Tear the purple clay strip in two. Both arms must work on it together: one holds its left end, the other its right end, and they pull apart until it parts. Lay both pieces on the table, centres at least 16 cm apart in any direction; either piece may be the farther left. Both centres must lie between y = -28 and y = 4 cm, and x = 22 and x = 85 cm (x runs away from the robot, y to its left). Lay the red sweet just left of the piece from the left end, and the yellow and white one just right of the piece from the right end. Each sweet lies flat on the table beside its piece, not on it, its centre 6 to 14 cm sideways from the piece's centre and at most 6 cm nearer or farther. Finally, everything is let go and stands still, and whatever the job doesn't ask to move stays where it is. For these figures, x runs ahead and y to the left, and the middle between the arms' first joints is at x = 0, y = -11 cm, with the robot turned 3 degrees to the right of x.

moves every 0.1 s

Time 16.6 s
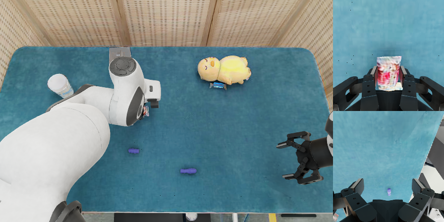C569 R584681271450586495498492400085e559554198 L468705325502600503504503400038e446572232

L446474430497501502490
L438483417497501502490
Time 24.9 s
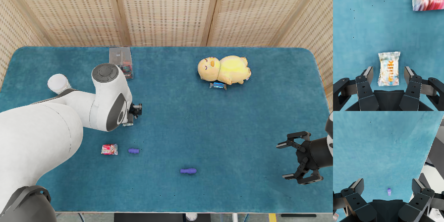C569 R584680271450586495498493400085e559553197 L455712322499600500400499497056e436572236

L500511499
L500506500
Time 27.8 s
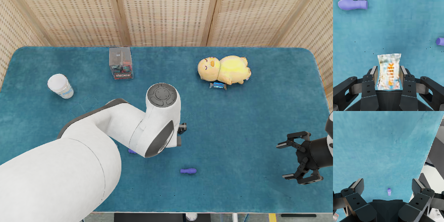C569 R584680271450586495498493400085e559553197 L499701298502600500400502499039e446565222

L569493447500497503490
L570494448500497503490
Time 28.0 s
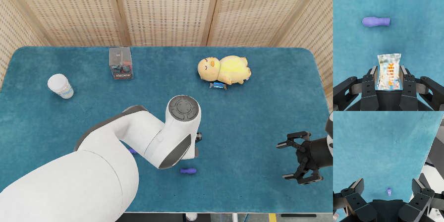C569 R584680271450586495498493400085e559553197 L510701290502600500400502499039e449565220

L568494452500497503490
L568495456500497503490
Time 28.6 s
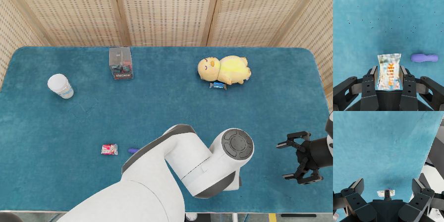C569 R584680271450586495498493400085e559553197 L536702271503600500400503499039e459568217

L510539500500497504490
L506535505501497502490
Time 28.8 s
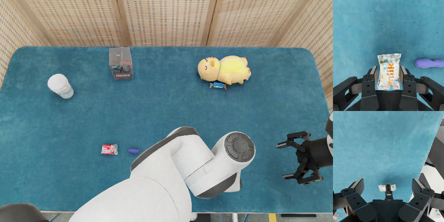C569 R584680271450586495498493400085e559553197 L537707270501600499400501499039e461571219

L505523506501497502490
L504513506502498501490
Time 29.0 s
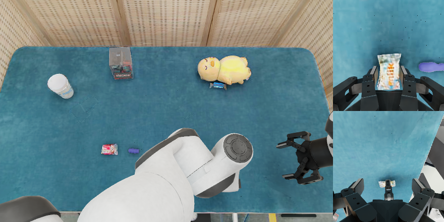C569 R584681271450586495498493400085e559553197 L537711270501600498400501498039e463573221

L503505507502498501490
L503501507502498501490
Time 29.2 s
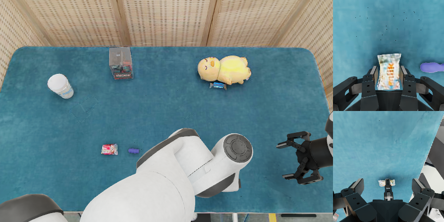C569 R584681271450586495498493400085e559553197 L537712270501600498400501499039e463574221

L502500506502498501517
L501501505502498502517
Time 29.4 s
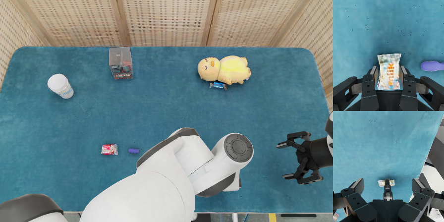C569 R584681271450586495498493400085e559553197 L538711271501600499400501498041e463574221

L500502504501498502517
L500502502501498501512
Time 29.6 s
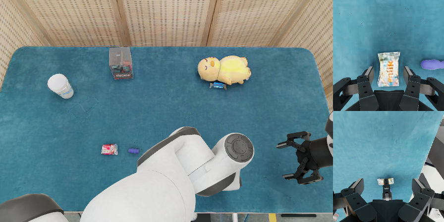C569 R584681271450586495498493400085e559553197 L538712272501600500400501497054e463574221

L500502500
hold
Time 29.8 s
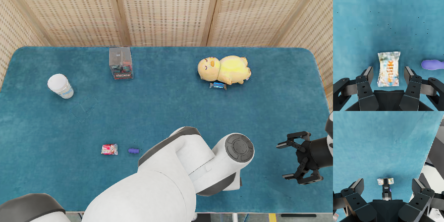C569 R584681271450586495498493400085e559553197 L538712272501600500400501496056e464574221

hold
hold
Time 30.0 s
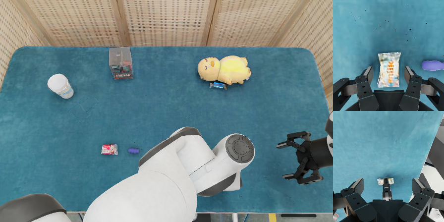C569 R584681271450586495498493400085e559553197 L538712272500600500400500496056e464574221

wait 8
L500489500
L500479499
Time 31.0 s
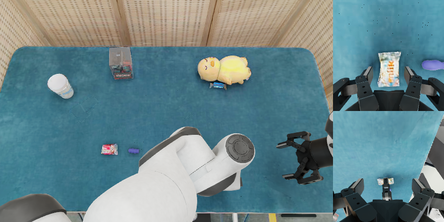C569 R584681271450586495498493400085e559553197 L538712272501600501400501496056e464574221

L493457501
L485436501
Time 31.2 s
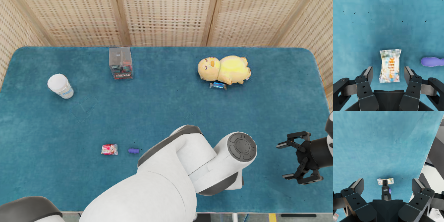C569 R584681271450586495498493400085e559553197 L538707273500600501400500496056e462572220

L466423505499501501512
L449417507498501500512
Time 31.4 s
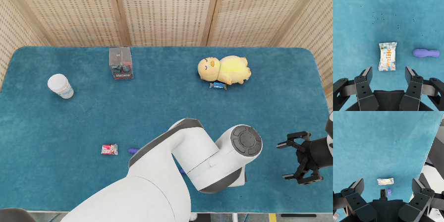C569 R584681271450586495498493400085e559553197 L537700275500600502400500495059e459569217

L434421507498501500518
L427428505497501499510
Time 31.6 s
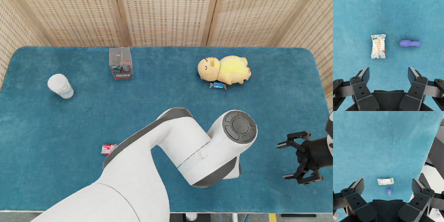C569 R584681271450586495498493400085e559553197 L527684280499600503400499495073e450562212

L432441500497502499514
L441451496497502499506
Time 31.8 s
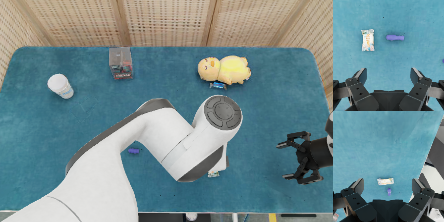C569 R584681271450586495498493400085e559553197 L520677282499600502400499494077e445558208

L456465492497503499507
L468476490497503498500
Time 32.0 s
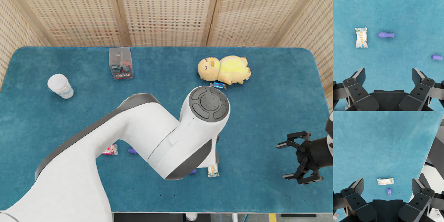C569 R584681271450586495498493400085e559553197 L513670284498600503400499494083e440556203

L481487488497503498500
L488495488497502498500
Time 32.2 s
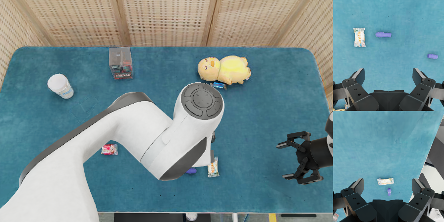C569 R584681271450586495498493400085e559553197 L510667284499600503400499495085e438555201

L492500488497502499500
L494501489497502499500
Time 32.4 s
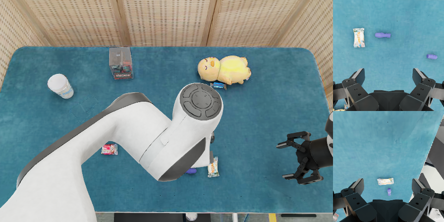C569 R584681271450586495498493400085e559553197 L509667283499600502400499495085e437554201

L495500489497502499500
L495500490497502498500
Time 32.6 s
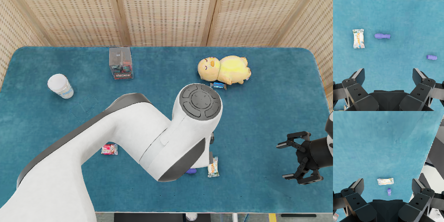C569 R584681271450586495498493400085e559553197 L509667282499600501400499495085e437554200

L496499492498502498500
L496498494
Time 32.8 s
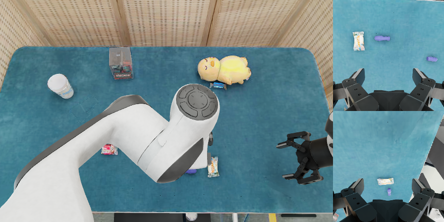C569 R584681271450586495498493400085e559553197 L508667281500600500400500496085e437554200

L497498497
L499498498
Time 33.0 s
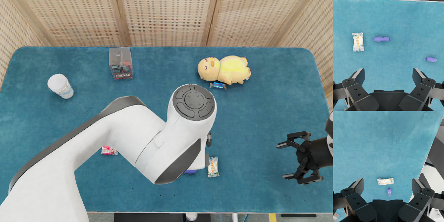C569 R584681271450586495498493400085e559553197 L507667281500600500400500496085e436554199

hold
L502501500
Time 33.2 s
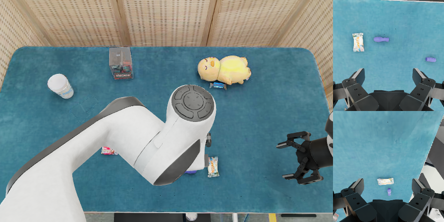C569 R584681271450586495498493400085e559553197 L507666280500600500400500497085e436554198

L502501501
L502502501
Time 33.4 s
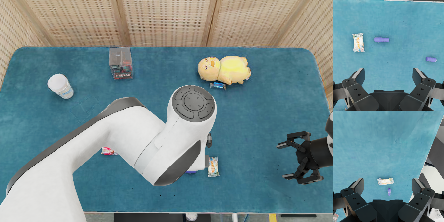C569 R584681271450586495498493400085e559553197 L507667280500600500400500497085e436554198

L501501502
L501501502
L501501502
L501501502
L502501501
L502501501
L502501501
L502501501
L502501501
L502501502
L502501502
L502501502
